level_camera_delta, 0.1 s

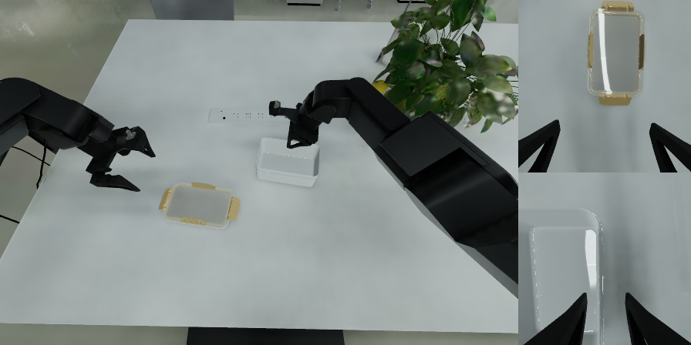R 92 524 399, -33 94 7, 17 -1 98, 38. L -269 463 264, 42 91 -7, -15 0 -99, 90. Base. Camera 593, 0 87 49, 100 0 0

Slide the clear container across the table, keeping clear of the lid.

R501504500500500499491 L498499500500500500501
